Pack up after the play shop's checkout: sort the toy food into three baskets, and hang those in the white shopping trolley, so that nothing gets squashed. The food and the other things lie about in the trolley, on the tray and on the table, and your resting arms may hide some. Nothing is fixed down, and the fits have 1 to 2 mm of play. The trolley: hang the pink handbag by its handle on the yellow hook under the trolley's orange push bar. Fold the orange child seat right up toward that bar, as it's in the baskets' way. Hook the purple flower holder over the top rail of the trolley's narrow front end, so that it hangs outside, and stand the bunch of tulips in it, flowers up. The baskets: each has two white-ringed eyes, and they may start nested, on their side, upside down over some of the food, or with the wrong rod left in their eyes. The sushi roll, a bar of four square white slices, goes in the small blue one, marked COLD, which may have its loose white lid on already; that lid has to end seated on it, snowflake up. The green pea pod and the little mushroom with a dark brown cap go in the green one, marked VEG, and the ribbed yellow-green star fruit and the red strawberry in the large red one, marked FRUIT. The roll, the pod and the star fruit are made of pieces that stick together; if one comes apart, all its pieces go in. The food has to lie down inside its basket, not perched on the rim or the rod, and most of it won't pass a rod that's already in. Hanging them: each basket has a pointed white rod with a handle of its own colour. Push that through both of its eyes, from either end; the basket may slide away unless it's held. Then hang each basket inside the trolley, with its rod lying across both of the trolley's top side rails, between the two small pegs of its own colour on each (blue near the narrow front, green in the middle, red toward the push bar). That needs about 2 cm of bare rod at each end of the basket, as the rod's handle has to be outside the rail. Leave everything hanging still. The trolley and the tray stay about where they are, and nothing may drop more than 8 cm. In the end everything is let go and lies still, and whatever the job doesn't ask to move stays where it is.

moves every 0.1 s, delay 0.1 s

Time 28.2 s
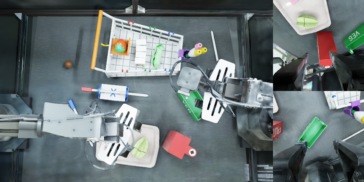C582 R550658269480596517533490594047 L503666237533593486543498590040

R505507472503501507495 L467516509503499509500
R506510470503503509495 L463517509503499510500
R506509462504502510500 L458516510504500510500
R504509472504501507500 L468516508503500509500
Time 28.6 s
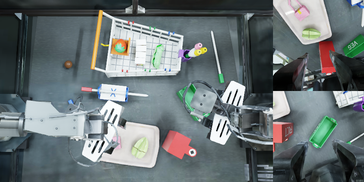C582 R552658257468592521537492592043 L492666239528595489542498591040

R504510474504501507500 L467516508503499510500
R505512472505503508500 L462518509503499511500
R505512463505502510500 L456518511503499511500
R504511473505499506500 L467517508503499509500
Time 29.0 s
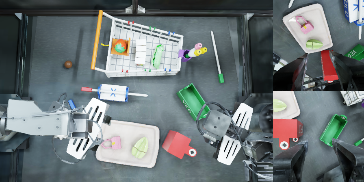C582 R554660246458587525542495590043 L480666242522597492541498591040

R504513476506500506500 L467517508503499510500
R503515474506503508500 L463517509503500511500
R504518465507501509500 L458518509503500512500
R502516474507499506500 L467517508503500510500
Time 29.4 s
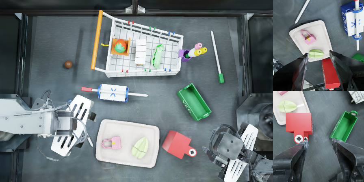C582 R555662235448581528546498589043 L469667245516599495540498591040

R500514481506500506500 L469517507503500510500
R497514487505502506500 L470516507502499510500
R497513487505501505500 L470517506502499510500
R498512489505500504500 L474516506502499510500
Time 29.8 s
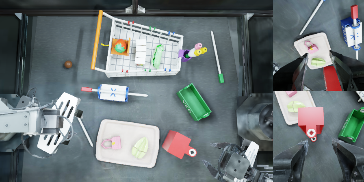C582 R555665226442575531547500588043 L460667247511599498540497592040

R498511492504500504500 L478516505502500509500
R498510496504500502500 L483515504502500508500
R497510500504500501500 L485515504501500508500
R495510503504500501500 L486515503501500508500
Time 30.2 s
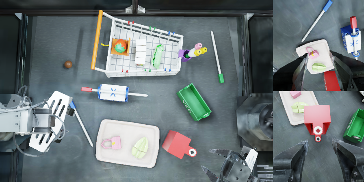C582 R555666223438572532547502588043 L455668248508600500539497592040

R494510503503500501500 L486515503501500508500
R494511504 L486515503501500507500
R494511505 L486515503501500507500
R495511506503501500500 L487515503501500508500
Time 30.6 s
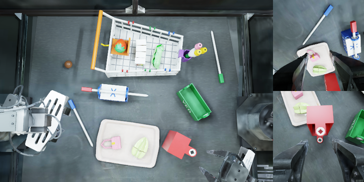C582 R553667222437571531546503589043 L452668248507600500539497592040

R496509506503501500500 L490515502501500508500
R497508506503501500500 L493514502501500507500
R499507506503501499500 L493514501500500507500
R499507506504500499500 L494514501500500506500
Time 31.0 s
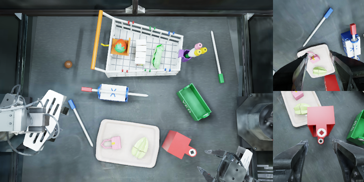C582 R552668222437571531546503588043 L450668249506600501539497592040

R499507506503500499500 L494514501500500506500
R499507506503500499500 L496512501500500505500
R499505504503501499500 L497508500500500504500
R499503502 L499504500
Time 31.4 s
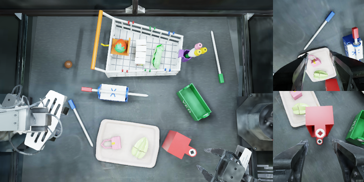C582 R552669223437571532547502588043 L449671249502600501539499592040

L499502500
hold
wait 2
R494506505
R489512509
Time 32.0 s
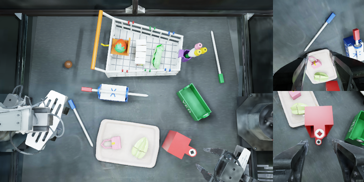C582 R552670223437571533547500588043 L449671249500600501539499592040

R486515510
R487515508
R491512505
R493509504
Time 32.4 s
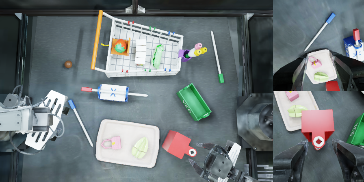C582 R547675227438571534547500588043 L449671249500600501539499592040

R496506502
R497504501
R498503501
R499502501
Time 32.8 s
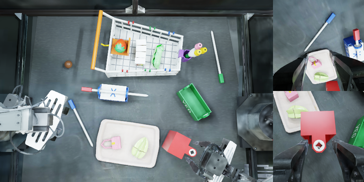C582 R546677227438571533547500588043 L449671249500600501539499592040

R500502499500500501468
R501501498499500501468
R501501498500500500481
R501500498500499500486
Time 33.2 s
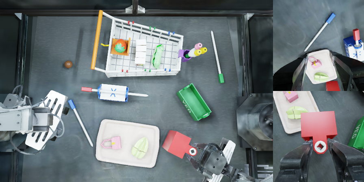C582 R545677228437570534548500588025 L449671249500600501539499592040

R501500498500500500486
R501501497499500500486
R501487497
R501472497498500501490
R500467496498500501490
R500469496499499501490
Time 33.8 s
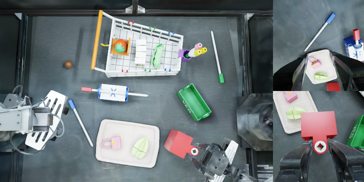C582 R546673228438571534548499588026 L449671249500600501539499592040

R499480496
R499488496
R498492495
R498492495
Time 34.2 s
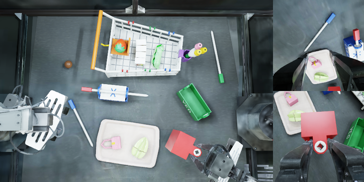C582 R546669228439571535548499588026 L449671249500600501539499592040

R497492496
R497492495
R498495497
R499497498
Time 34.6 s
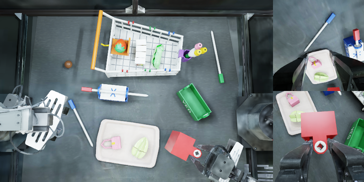C582 R546667228438570534548500588026 L449671249500600501539499592040

R499498499
hold
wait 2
R499499499498499496490
R498497499496497492490
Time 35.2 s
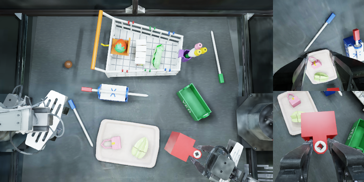C582 R546667227438571533547500588026 L449671249500600501539499592040

R495501501493497487490
R493507503492497482490
R491508503491497480490
R491507503491498479490
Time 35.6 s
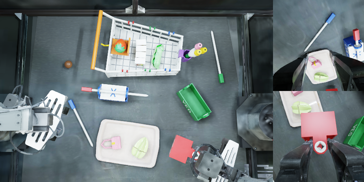C582 R545667226447581526541498591026 L449671249500600501539499592040

R491505501491498479490
R492504501491497479490
R493504501492497478490
R493505501492498478490
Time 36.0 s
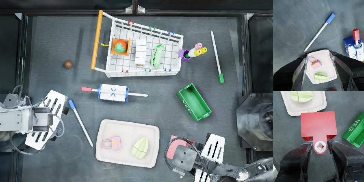C582 R542669227472595514532495594026 L449671249500600501539499592040

R493507500492498478490
R493509501492497478490
R494510500493497478490
R494511501493497478490
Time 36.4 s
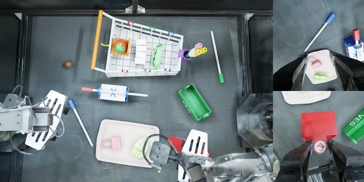C582 R540671227498600506525494597026 L449671249500600501539499592040

R494513500493496478490
R494514501494496479490
R495516501495496478490
R496517501495496478490
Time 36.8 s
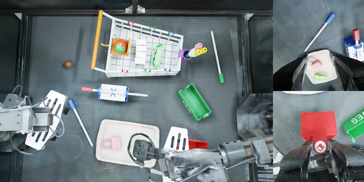C582 R537676227524597502517494598026 L449671249500600501539499592040

R496518502495496478490
R496518502495496478490
R497517502496496478490
R498515501497495478490
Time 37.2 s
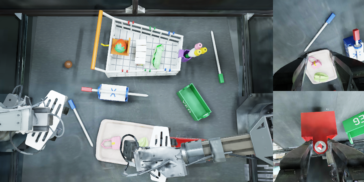C582 R536683227550587501508495600026 L449671249500600501539499592040

R500512500498496479490
R501509499498496481490
R503515499498497487490
R504522500499499493490
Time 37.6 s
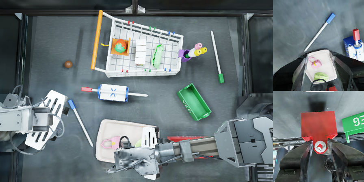C582 R535689228569572504500494600026 L449671249500600501539499592040

R503520500
R503517500
R504511500
R506508500
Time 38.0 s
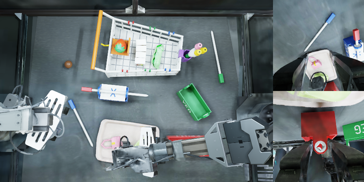C582 R535696228571571505499494600026 L449671249500600501539499592040

R506505500
R505506500
R503501498499501500515
R501497497498501501515
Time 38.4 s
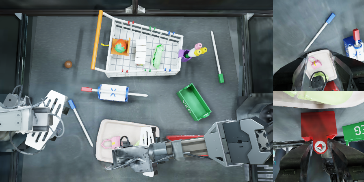C582 R535697228571571505499495600027 L449671249500600501539499592040

R501497497498501500511
R502495498
R502496498
R502496498
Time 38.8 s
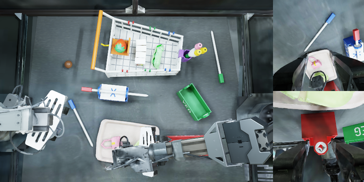C582 R535697228570571505499495600039 L449671249500600501539499592040

R494490499
R486483500
R483480499
R484479498
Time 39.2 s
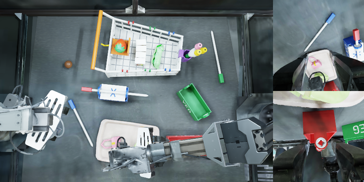C582 R532694227570571504498496600039 L449671249500600501539499592040

R490485499
R496492501
R499497501
R500497501
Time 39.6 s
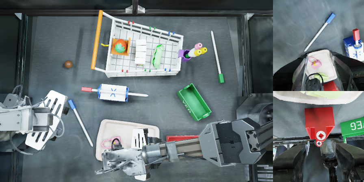C582 R528690227570571504498496600039 L449671249500600501539499592040

R500497501
R500497501
R500497501
R499498501
R500498502
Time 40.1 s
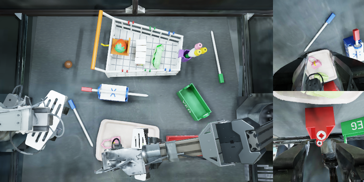C582 R528690226571571504499496600039 L449671249500600501539499592040

R500498501
hold
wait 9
R499498499498497503500
R497496498495494506500
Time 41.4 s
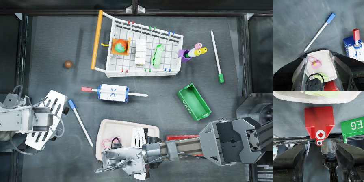C582 R528689227570571503499497600039 L449671249500600501539499592040

R492495498492489510508
R489496498490486512508
R488498497489485512508
R488498496489484512500
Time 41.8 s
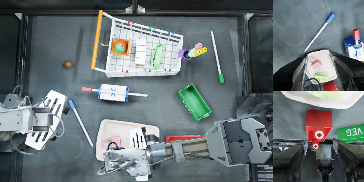C582 R525688227561580503487506599047 L449671249500600501539499592040

R487499496490483513507
R487498496490482513505
R487499496491482513506
R487499496492482513500
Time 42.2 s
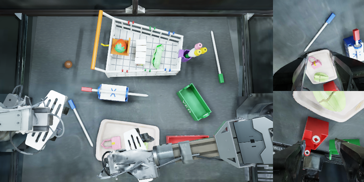C582 R520687227547588503466515593054 L449671249500600501539499592040

R486500496493482513506
R486501496493481513505
R486502496494481513500
R486503495494480513500
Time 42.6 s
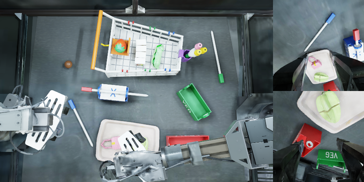C582 R516686226531595502444516582060 L449671249500600501539499592040

R487504495495480513500
R487506495496480513500
R488508496497480512500
R489510496497480512500
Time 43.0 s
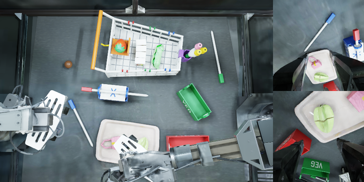C582 R511687226515599502425510565061 L449671249500600501539499592040

R492512496498482511500
R494512496498484510500
R497510496499490506500
R498510497500495503500
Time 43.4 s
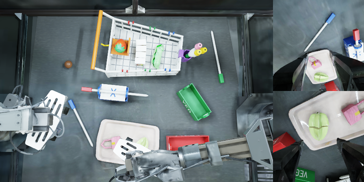C582 R508690226502600500413501549061 L449671249500600501539499592040

R499510497
R499511497
R499512496
R500514497
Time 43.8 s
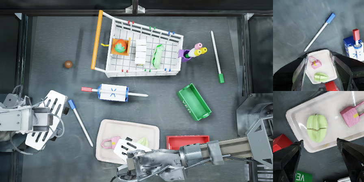C582 R508692226499600500412499547061 L449671249500600501539499592040

R500514497
R501513497
R502512497
R502512497500498497500
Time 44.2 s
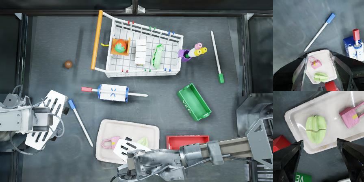C582 R507693226498600500412498547061 L449671249500600501539499592040

R502512497500498497500
R501508497
R500504498
R500501498
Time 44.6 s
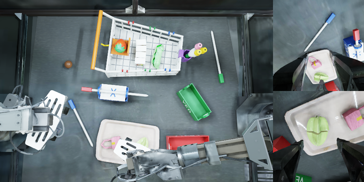C582 R508695226500600500411500546061 L449671249500600501539499592040

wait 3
R498499500
R498499500
R499508498
R500518497
R501524497
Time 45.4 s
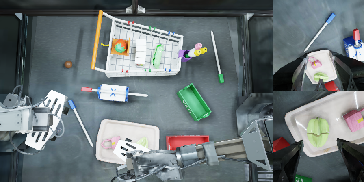C582 R507697225500600500411500545061 L449671249500600501539499592040

R503527499
R504522501
R504518501
R504513501
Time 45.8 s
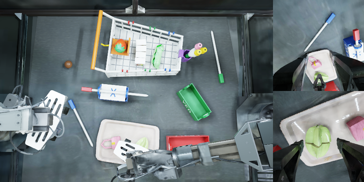C582 R507704224500600500411500545061 L449671249500600501539499592040

R504510501
R504507501
R505507501
R504506502500501499476
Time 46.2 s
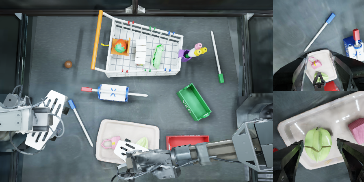C582 R507706224499600500411500545061 L449671249500600501539499592040

R505505503500501499476
R505504503500501499486
R505504503501501499490
R505504503501501499490
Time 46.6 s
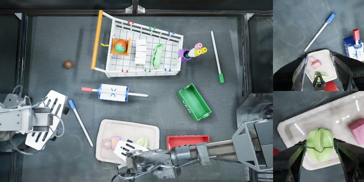C582 R507706224499600500411499545048 L449671249500600501539499592040

R505505503501501499490
R501490501500501501490
R499476500500501502490
R500470501500501501490
R500467502500501501490
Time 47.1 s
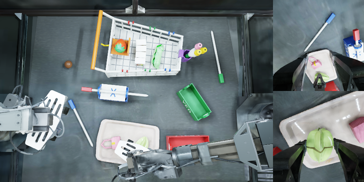C582 R508704224500600500411500545048 L449671249500600501539499592040

R500473502
R500478501500501501490
R498485501
R497488500
